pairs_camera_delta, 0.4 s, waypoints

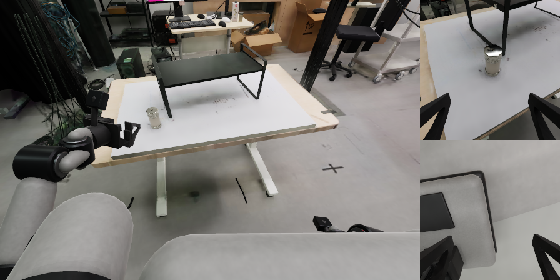R 331 380 574, -1 69 72, 99 10 -8, 89. L -258 -46 563, 23 -34 91, 97 19 -18, 89. Base. Camera 497, 0 -70 -72

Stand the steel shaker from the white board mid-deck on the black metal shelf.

R: position x=+0 y=+0 z=+0 | L: position x=+0 y=+0 z=+0 grip=-1 | base forward=+20 left=+3 turn_left=-1.0
